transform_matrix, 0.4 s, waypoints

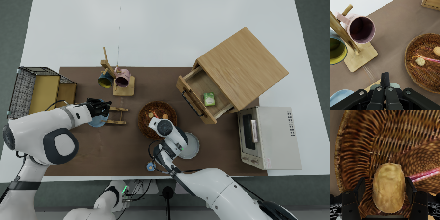R 464 19 29, -2 3 -100, 95 31 -1, 65. L 601 304 277, 45 -35 -82, -61 -79 0, 0. Camera 465 13 868, 16 -1 -99, -1 -100 1
right matrix: -0.314 0.949 -0.024 0.464 0.949 0.315 0.025 0.019 0.032 -0.015 -0.999 0.029; gripper: 0.065
left matrix: 0.652 -0.608 0.454 0.601 -0.498 -0.794 -0.349 0.304 0.572 0.002 -0.820 0.277; gripper: 0.000

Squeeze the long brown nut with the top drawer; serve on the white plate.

right matrix: -0.324 0.946 -0.009 0.473 0.946 0.324 0.003 0.020 0.005 -0.007 -1.000 0.025; gripper: 0.066
left matrix: 0.650 -0.606 0.459 0.601 -0.498 -0.795 -0.346 0.304 0.574 -0.004 -0.819 0.277
